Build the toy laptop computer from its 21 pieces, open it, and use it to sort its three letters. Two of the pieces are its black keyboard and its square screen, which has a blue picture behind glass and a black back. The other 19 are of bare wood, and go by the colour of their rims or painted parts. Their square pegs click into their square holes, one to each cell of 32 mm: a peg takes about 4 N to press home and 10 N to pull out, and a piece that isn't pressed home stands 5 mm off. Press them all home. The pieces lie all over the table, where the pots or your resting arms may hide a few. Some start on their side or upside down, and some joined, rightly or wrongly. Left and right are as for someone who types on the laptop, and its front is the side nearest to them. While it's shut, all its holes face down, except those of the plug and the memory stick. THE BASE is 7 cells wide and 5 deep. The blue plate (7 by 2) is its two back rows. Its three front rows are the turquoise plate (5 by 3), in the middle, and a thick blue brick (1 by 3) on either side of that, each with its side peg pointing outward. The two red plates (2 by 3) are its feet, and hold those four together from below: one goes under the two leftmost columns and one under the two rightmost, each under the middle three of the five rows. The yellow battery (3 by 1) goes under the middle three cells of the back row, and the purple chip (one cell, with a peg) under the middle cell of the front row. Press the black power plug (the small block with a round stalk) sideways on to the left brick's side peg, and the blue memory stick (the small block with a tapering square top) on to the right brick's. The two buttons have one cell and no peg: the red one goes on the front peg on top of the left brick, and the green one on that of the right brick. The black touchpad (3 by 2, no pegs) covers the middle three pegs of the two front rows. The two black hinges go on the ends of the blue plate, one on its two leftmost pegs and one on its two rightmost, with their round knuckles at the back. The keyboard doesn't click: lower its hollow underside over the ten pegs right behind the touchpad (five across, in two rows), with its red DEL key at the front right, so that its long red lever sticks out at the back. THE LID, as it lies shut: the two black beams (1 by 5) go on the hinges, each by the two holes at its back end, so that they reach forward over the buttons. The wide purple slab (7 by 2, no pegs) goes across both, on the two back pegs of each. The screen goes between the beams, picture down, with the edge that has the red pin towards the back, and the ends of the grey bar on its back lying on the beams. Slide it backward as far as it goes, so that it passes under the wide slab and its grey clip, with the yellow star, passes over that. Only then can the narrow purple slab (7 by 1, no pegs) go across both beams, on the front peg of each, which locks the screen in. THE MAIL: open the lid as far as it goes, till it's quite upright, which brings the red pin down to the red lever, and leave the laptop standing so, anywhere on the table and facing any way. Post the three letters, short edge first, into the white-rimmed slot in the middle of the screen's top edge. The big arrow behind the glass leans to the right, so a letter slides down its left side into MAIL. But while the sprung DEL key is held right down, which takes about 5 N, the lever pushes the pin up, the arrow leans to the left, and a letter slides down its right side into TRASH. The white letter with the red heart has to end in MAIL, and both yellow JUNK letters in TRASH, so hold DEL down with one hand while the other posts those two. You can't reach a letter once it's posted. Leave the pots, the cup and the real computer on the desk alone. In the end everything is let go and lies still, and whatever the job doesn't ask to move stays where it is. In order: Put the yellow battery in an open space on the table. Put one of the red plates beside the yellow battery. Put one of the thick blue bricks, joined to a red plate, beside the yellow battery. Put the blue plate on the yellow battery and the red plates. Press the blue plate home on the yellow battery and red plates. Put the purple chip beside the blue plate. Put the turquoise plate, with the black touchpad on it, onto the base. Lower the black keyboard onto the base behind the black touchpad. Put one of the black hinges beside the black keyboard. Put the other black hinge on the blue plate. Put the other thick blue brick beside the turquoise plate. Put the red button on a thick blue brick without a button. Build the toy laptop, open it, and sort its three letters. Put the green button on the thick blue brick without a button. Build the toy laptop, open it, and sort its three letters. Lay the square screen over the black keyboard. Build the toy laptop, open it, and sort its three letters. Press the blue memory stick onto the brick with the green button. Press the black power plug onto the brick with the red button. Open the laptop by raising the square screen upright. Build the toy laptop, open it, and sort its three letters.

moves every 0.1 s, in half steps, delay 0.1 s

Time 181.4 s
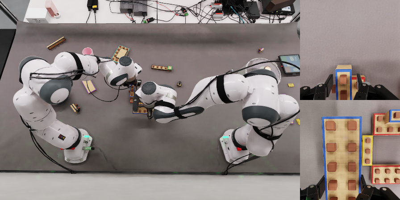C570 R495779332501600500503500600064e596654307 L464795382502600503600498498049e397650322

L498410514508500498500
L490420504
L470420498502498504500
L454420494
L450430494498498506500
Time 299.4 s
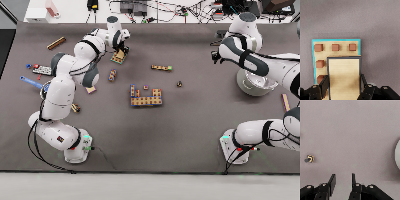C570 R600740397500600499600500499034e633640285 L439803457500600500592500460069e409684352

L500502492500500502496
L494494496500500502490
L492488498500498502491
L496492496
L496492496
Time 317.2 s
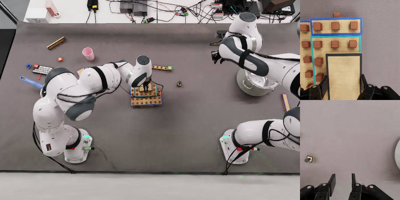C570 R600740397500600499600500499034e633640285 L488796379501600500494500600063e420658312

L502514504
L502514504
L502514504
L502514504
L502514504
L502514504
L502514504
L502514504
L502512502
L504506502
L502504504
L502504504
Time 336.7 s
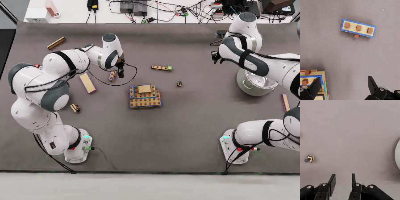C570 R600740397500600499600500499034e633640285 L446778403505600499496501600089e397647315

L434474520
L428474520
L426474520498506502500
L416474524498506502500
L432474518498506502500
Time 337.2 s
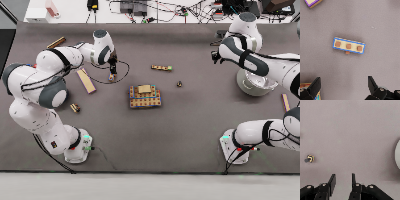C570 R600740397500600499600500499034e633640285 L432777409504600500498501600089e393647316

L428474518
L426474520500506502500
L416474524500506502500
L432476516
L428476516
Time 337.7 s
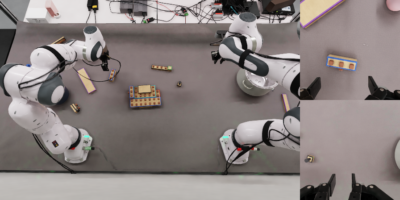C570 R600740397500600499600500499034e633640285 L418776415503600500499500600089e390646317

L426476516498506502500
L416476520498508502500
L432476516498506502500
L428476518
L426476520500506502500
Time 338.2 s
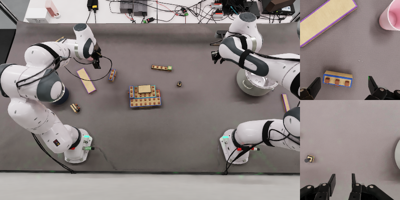C570 R600740397500600499600500499034e633640285 L405776418503600500501500600089e387646319

L416476524500506502500
L430476520500506502500
L426476522
L424478522498506502500
L414478526498506504500
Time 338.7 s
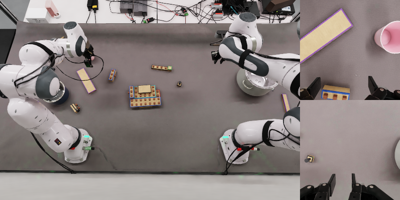C570 R600740397500600499600500499034e633640285 L391775421502600500503500600089e384646320

L430480522498506502500
L426484524498504504500
L422488524498504504500
L412490526498506504500
L428492524498504504500
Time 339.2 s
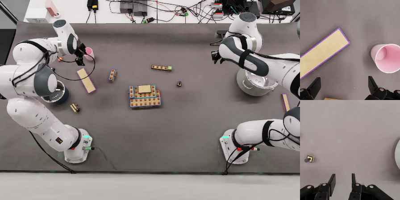C570 R600740397500600499600500499034e633640285 L376774424502600501506499600089e382646321

L424494524496504504500
L422496526496504504500
L412498528496506504500
L428498526
L426498524
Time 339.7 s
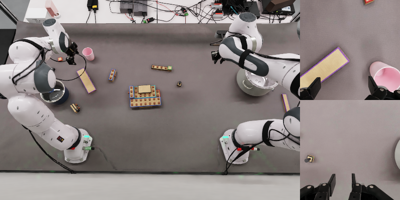C570 R600740397500600499600500499034e633640285 L361774425500600501508499600089e379647323

L424498524
L414500524498504502500
L428498522
L426500520
L422500520496504500500
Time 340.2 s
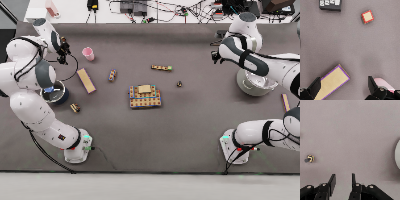C570 R600740397500600499600500499034e633640285 L347775426499600501510499600089e378649327

L412502522
L428500520
L424502520496504502500
L424504518
L414506518
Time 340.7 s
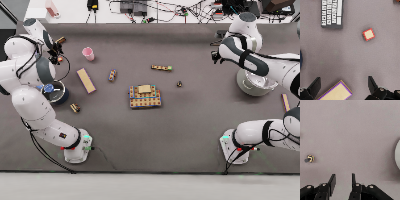C570 R600740397500600499600500499034e633640285 L332776427499600500512500599089e375651331

L430504516498504500500
L426506514
L424508512498504500500
L414510512496506500500
L432508514
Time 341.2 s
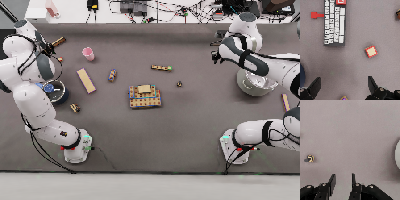C570 R600740397500600499600500499034e633640285 L317778426498600500514500599089e372654335

L430514512
L428518512
L420522510496504498500
L434518512
L434526506496506498500
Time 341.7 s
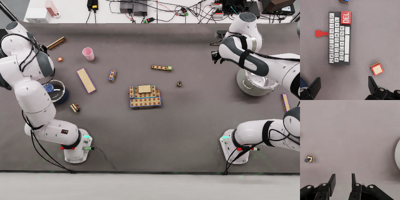C570 R600740397500600499600500499034e633640285 L303781424497600499515502599089e368658340

L436534502496506496500
L436540498496506496500
L446534502496504496500
L454534504
L464530508500504496500
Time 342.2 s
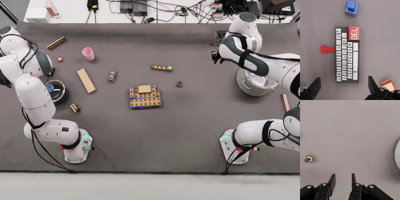C570 R600740397500600499600500499034e633640285 L291787420498600497517504598089e363662344

L470530510500504494500
L474526512
L476522512
L480516516
L484516520
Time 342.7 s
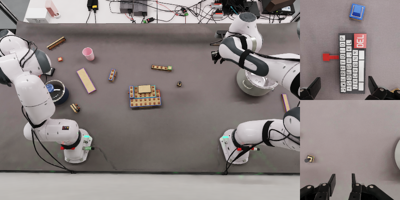C570 R600740397500600499600500499034e633640285 L287792418500600496518504598089e360665347

L486516522504502498500
L486516524506502498500
L486516524506502498500
L486512526506502498500
L488508528506502500500
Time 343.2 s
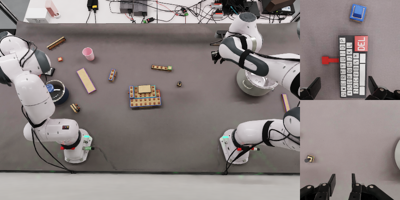C570 R600740397500600499600500499034e633640285 L286794418501600497519503598089e359666348

L490504528
L492504526
L494502524
L494502522
L494502522
L494502522
L494502522
L494502522
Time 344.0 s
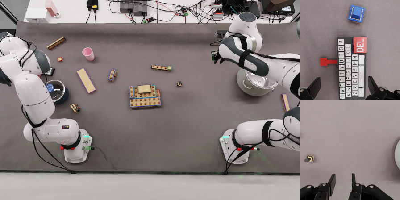C570 R600740397500600499600500499034e633640285 L285795419501600498519501598089e358667348

L494504518
L494504512
L494504506
L496502504
hold
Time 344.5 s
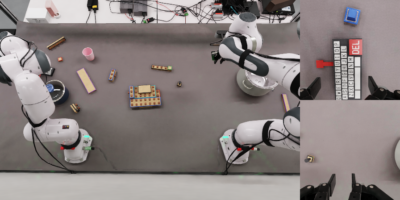C570 R600740397500600499600500499034e633640285 L285795421500600499520501598089e358668349

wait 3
L502514496
L502530492496500498500
L500540492
L498544496
L496540500
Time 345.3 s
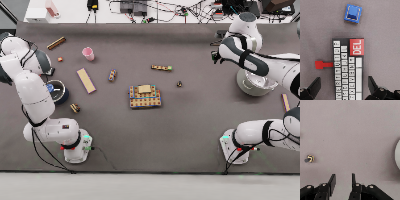C570 R600740397500600499600500499034e633640285 L285799420502600498519502598089e357670351

L496532504500500502500
L498522504
L498516504
L498514504
L498512504
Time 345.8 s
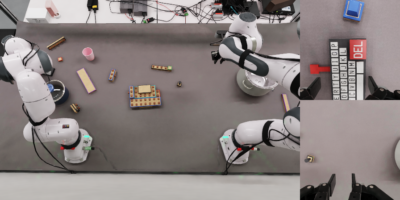C570 R600740397500600499600500499034e633640285 L285805421501600498519502598089e357673353

L498512504502500502500
L498512504
L498508504
L500504504
hold
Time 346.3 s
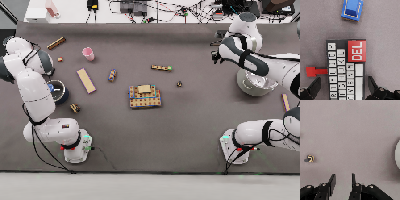C570 R600740397500600499600500499034e633640285 L285807421500600498519502598089e356674354

hold
hold
hold
hold
L500500500502500500460
L500500500502500500460
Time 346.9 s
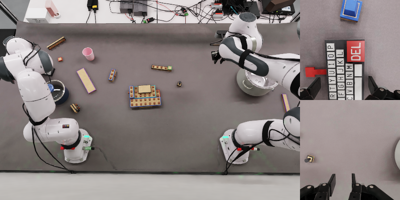C570 R600740397500600499600500499034e633640285 L284807422500600499519501598088e356674354

L500500498502500500460
L500500496500500500460
L502500496500500500460
L502500496500500500460
L502500496500500500460
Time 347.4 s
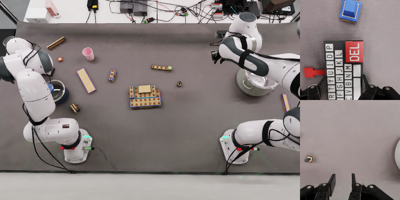C570 R600740397500600499600500499034e633640285 L284807422500600499519501598068e356674354

L502500496
L502500496
L502500496
L502500496
L502500496
L502500496
R522510482498502500531 L500476502504500500490
R542520462498506498531 L498454510506500500490
R548522458498508498530 L498446512508500500490
R564522454498512498518 L506426508506500498490
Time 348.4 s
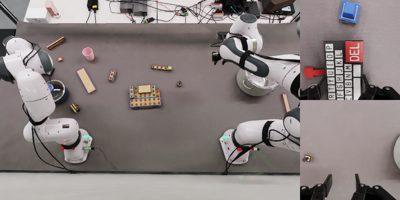C570 R603742393501600498600499497059e633640283 L284805423499600501519499598068e356673353

R574520456500514500506 L512410502506500498490
R572518462502514502500 L516410494
R578518466502516502500 L536412480500500494490
R582518468502516502500 L554416468494500492490
R582518470502516502500 L564422462492500492490
